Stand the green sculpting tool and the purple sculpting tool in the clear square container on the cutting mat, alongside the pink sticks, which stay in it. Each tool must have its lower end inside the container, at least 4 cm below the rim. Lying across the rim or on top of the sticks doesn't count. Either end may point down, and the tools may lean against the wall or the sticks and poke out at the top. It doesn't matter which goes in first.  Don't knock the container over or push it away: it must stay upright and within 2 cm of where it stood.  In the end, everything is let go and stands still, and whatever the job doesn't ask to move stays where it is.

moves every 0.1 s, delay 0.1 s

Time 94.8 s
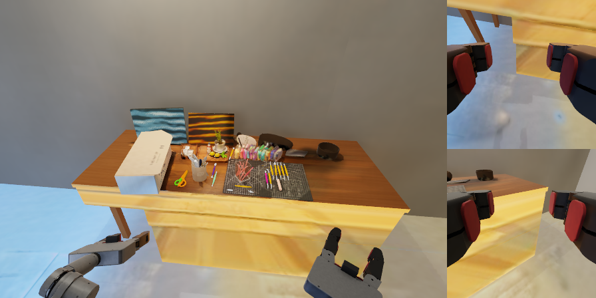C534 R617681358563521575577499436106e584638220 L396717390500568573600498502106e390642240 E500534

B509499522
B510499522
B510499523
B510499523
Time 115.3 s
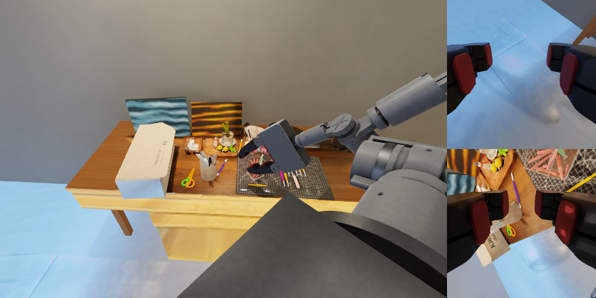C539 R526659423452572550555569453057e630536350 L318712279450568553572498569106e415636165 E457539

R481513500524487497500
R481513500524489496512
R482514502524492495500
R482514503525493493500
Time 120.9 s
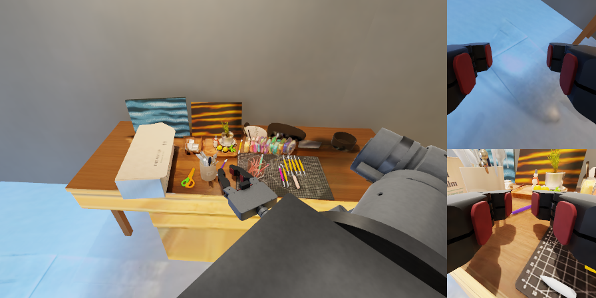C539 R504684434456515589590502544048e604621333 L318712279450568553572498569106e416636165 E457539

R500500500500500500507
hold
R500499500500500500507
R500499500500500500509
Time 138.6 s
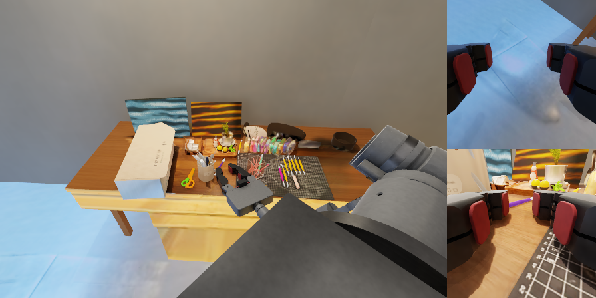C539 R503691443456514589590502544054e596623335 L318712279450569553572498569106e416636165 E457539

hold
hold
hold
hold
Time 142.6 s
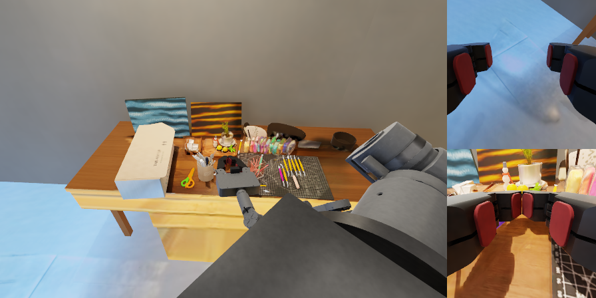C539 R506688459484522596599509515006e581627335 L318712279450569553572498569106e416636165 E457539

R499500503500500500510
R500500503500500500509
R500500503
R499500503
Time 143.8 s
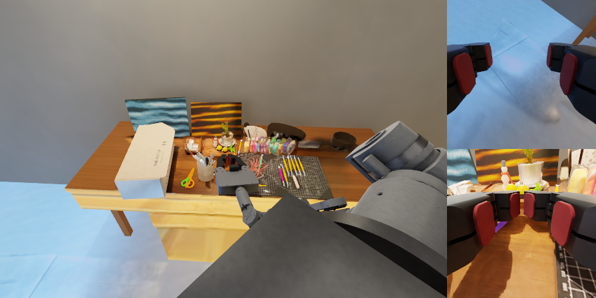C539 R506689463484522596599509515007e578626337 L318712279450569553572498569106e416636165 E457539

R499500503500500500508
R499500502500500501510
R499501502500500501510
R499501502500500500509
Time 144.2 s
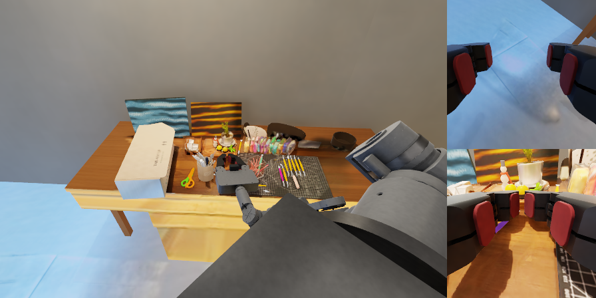C539 R505689464484522596598509515017e577626337 L318712279450569553572498569106e416636165 E457539

R499501502
hold
R500502501
R500502501
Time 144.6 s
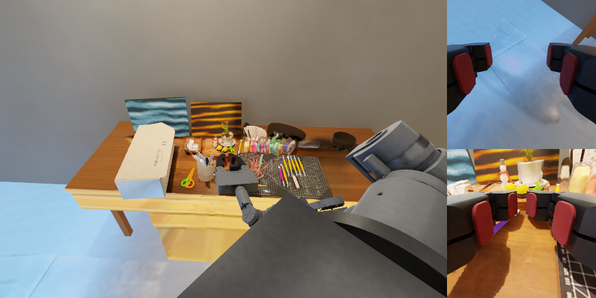C539 R505690465484522596599509515019e577626337 L318712279450569553572498569106e416636165 E457539

R500502501
R499502500
R499503500
hold
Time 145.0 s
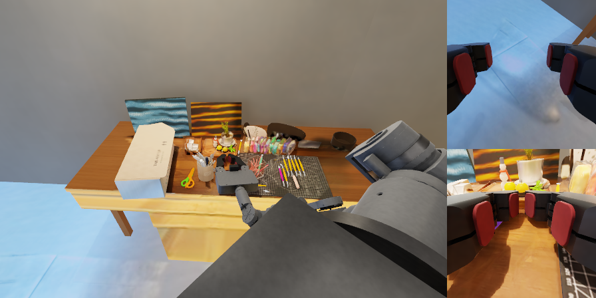C539 R505690465484522596598509515013e576626337 L318712279450569553572498569106e416636165 E457539

R500500500
R500500500500500500507
R500500500500500500510
R500500500500500500510
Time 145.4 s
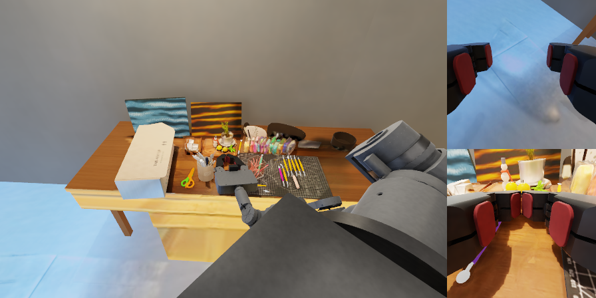C539 R505690466483522596598509515009e575626337 L318712279450569553572498569106e416636165 E457539

R500500500500500500510
hold
hold
hold
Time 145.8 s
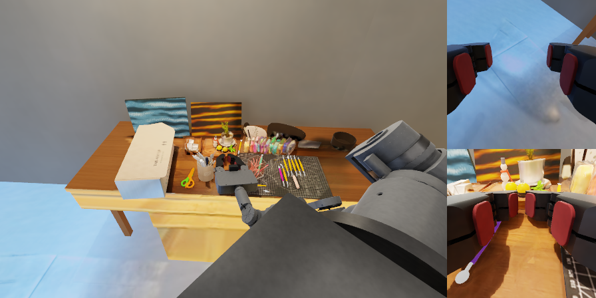C539 R505690466483522596598509515018e575626337 L318712279450569553572498569106e416636165 E457539

hold
hold
hold
hold
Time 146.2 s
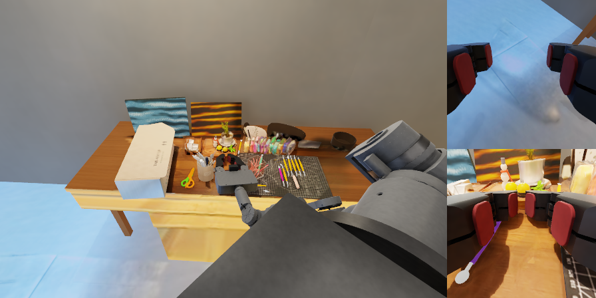C539 R505690466483522596598509515018e575626337 L318712279450569553572498569106e416636165 E457539

hold
hold
hold
hold
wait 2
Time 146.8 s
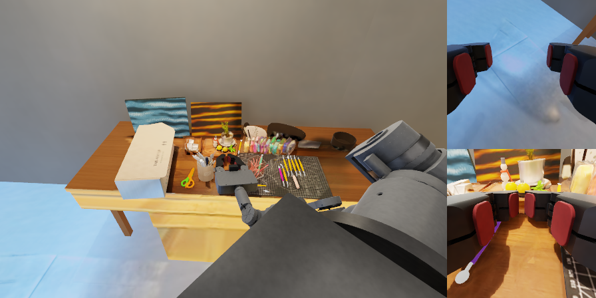C539 R505690466483522596598509515013e575626337 L318712279450569553572498569106e416636165 E457539

hold
hold
hold
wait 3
R500500500500500500506
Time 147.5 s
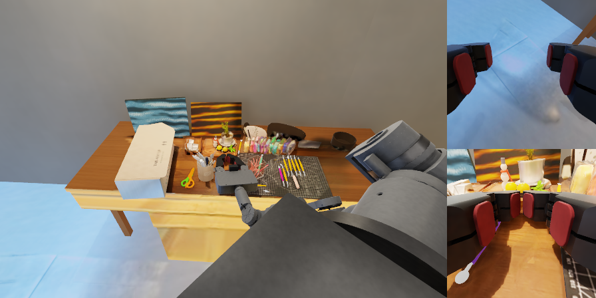C539 R505690466483522596598509515007e575626337 L318712279450569553572498569106e416636165 E457539

R500500500500500500507
R500500500500500500510
R500500500500500500510
R500499500500500500510
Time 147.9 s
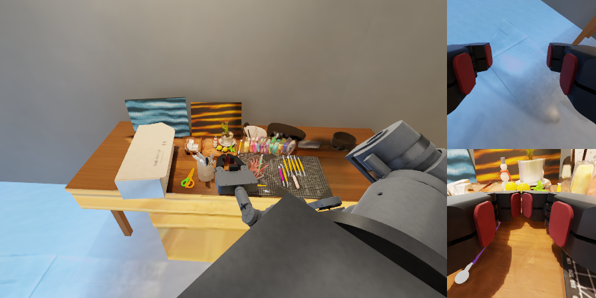C539 R505690466483522596598509515007e575626337 L318712279450569553572498569106e416636165 E457539

R500500500500500500510
R500500500500500500509
R500500500500500500510
hold
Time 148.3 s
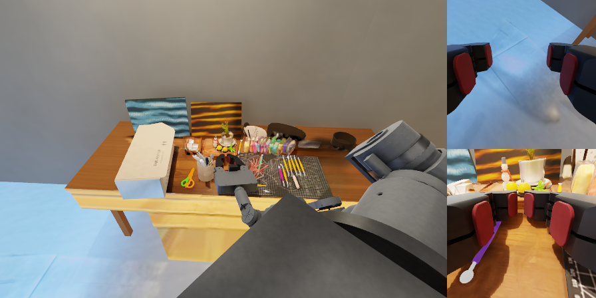C539 R504690466483522596598509515017e575626337 L318712279450569553572498569106e416636165 E457539

hold
hold
hold
hold
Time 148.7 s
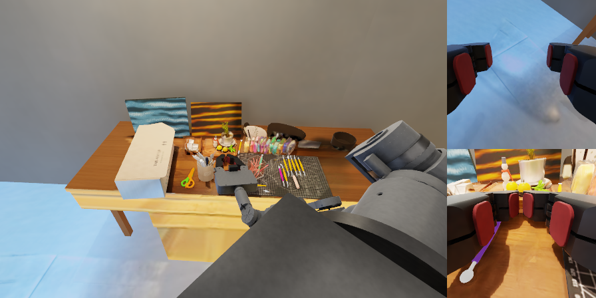C539 R504690465483522596598509515009e575626337 L318712279450569553572498569106e416636165 E457539

R500500500500500500507
R500500500500500500510
hold
hold
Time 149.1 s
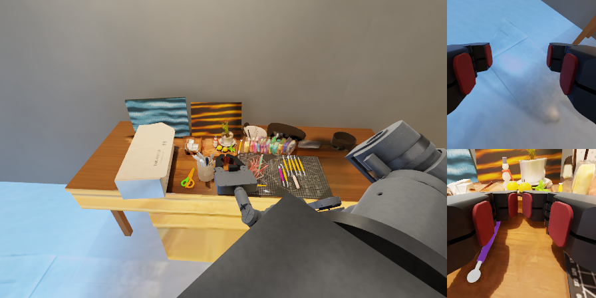C539 R504690465483522596598509515013e575626337 L318712279450569553572498569106e416636165 E457539

hold
R500500500500500500510
hold
hold
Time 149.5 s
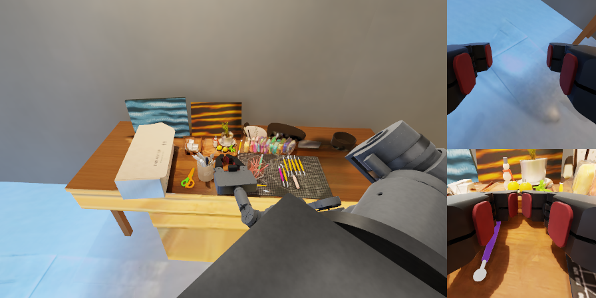C539 R503690465483522596598509515012e575626337 L318712279450569553572498569106e416636165 E457539

hold
R500500500500500500510
hold
hold
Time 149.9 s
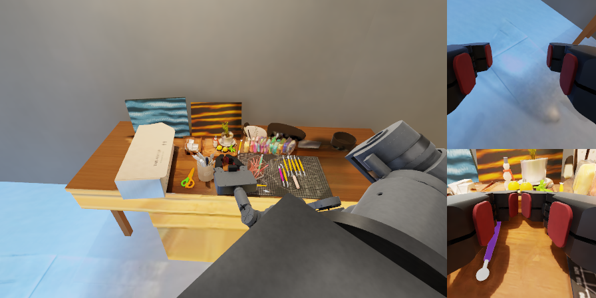C539 R503690465483522596598509516012e575626337 L318712279450569553572498569106e416636165 E457539

hold
R501500500500500500510
hold
hold
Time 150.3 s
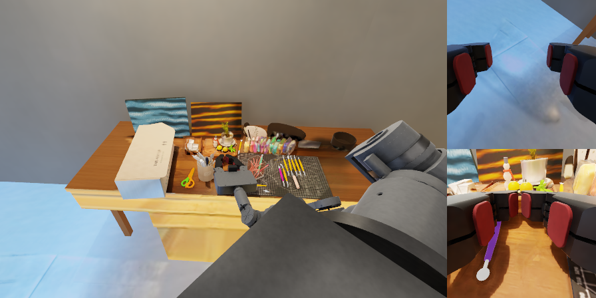C539 R503690465483522596598509516011e575626337 L318712279450569553572498569106e416636165 E457539

R500500500500500500505
hold
hold
hold
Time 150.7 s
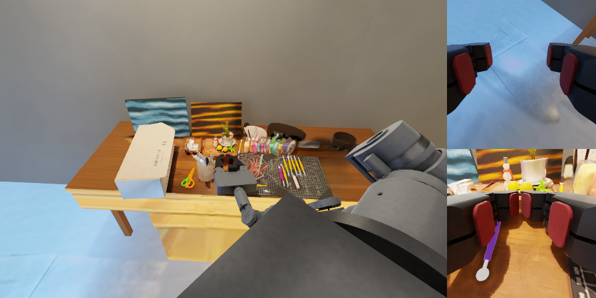C539 R503690465483522596598509516011e575626337 L318712279450569553572498569106e416636165 E457539

R501500500500500500510
hold
hold
hold
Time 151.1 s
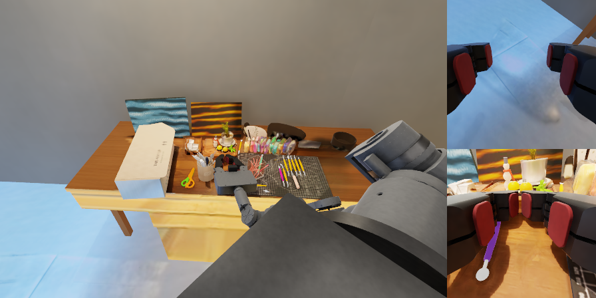C539 R503690465483522596598509516011e575626337 L318712279450569553572498569106e416636165 E457539

R500500500500500500510
hold
hold
hold
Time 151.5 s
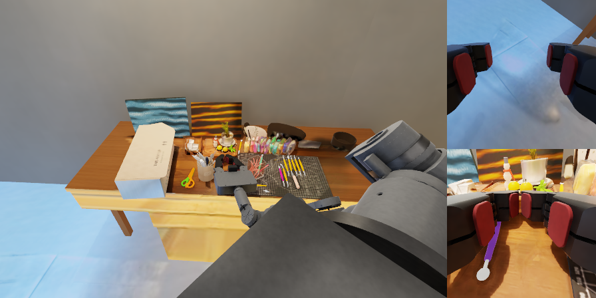C539 R503690465483522596598509516010e575626337 L318712279450569553572498569106e416636165 E457539

R501500500500500500510
hold
hold
hold
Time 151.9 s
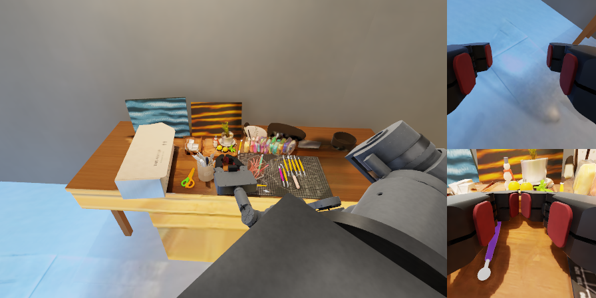C539 R503690465483522596598510516011e575626337 L318712279450569553572498569106e416636165 E457539

R500500500500500500510
hold
hold
R500499500500500500505
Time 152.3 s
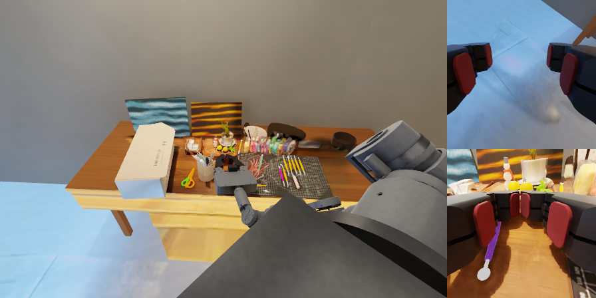C539 R503690465483522596598509516013e575626337 L318712279450569553572498569106e416636165 E457539

hold
hold
hold
hold
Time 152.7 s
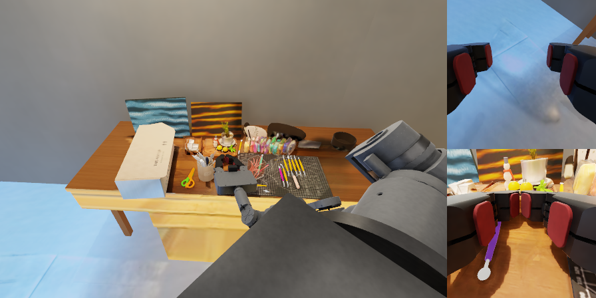C539 R503690465483522596598510516010e575626337 L318712279450569553572498569106e416636165 E457539

R500500500500500500510
hold
hold
hold
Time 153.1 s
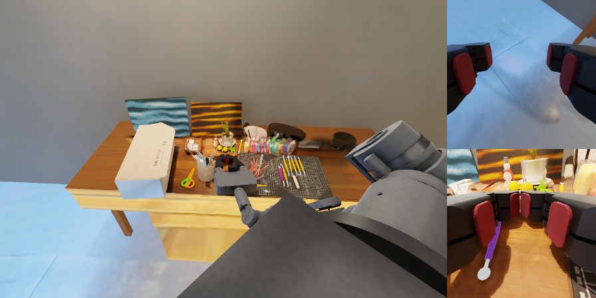C539 R503690465483522596598510516012e575626337 L318712279450569553572498569106e416636165 E457539

R500500500500500500508
hold
hold
hold
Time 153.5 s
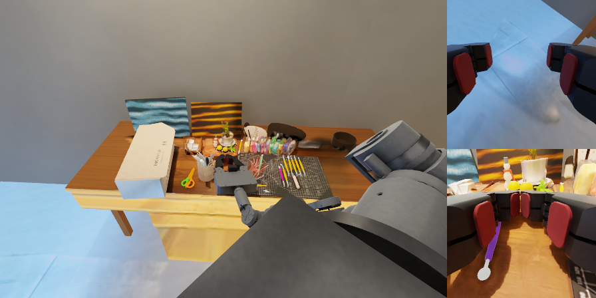C539 R503690465483522596598510516013e575626337 L318712279450569553572498569106e416636165 E457539

hold
hold
hold
R501500500500500500510
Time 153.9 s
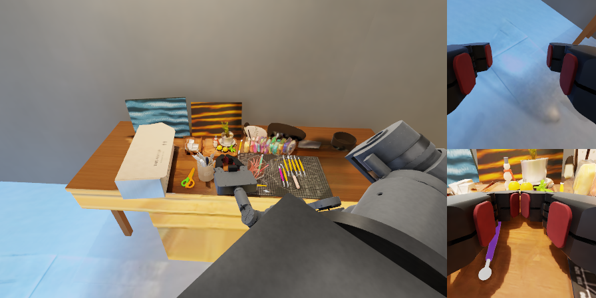C539 R503690465483521596598510516013e575626337 L318712279450569553572498569106e416636165 E457539

hold
hold
hold
R500499500500500500510
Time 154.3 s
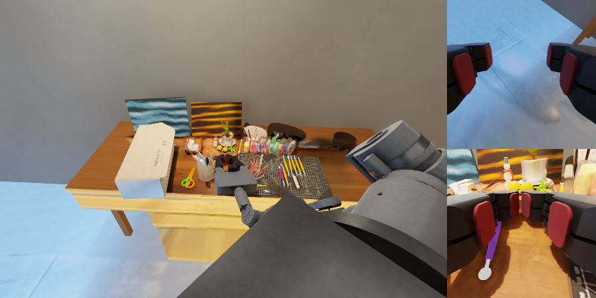C539 R503690465482521596598510516014e575626337 L318712279450569553572498569106e416636165 E457539

hold
hold
hold
hold
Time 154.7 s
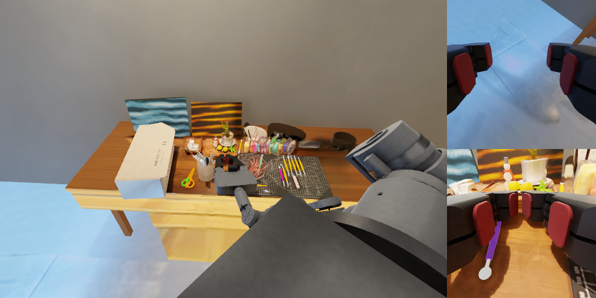C539 R503690465482522596598510516015e575626337 L318712279450569553572498569106e416636165 E457539

hold
hold
R500500500500500500510
hold
